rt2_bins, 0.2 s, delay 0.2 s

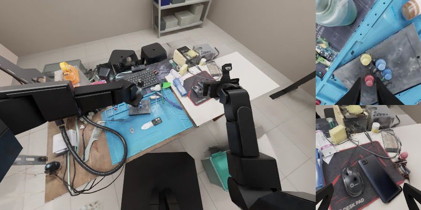R 555 -270 158, 84 -9 -54, 0 -99 16, 99. L 521 142 32, 7 -4 -100, -48 -88 0, 21. Base. Camera 217 23 565, 48 -2 -87, -3 -100 0

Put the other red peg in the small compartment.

0 128 128 128 128 128 128 2 128 128 128 128 128 128 246 128 128 128
